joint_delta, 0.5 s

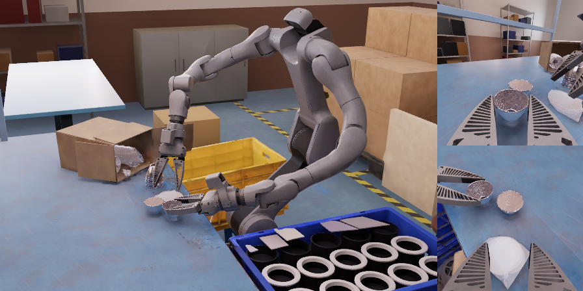R joints -13 -36 -72 -98 69 -61 -6, 551 30 55, 30 41 -86, 81 -58 0, 83. L joints 83 40 9 -86 -33 -7 -28, 569 204 53, 78 -56 -26, -57 -82 4, 71. Camera 968 1747 857, -32 -88 -34, -94 34 0

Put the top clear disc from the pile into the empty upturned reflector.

R510494482497517513494501 L496497507510518485507495
